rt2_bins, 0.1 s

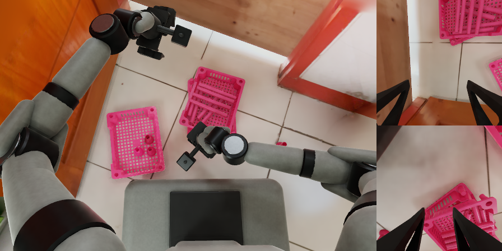R 312 -7 121, 7 2 -100, 68 73 6, 42. L 580 107 310, 25 -34 -91, -86 34 -37, 89. Camera 121 57 942, 30 -2 -95, -1 -100 1

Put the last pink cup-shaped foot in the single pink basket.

0 128 117 128 128 128 132 136 128 128 128 128 128 128 0
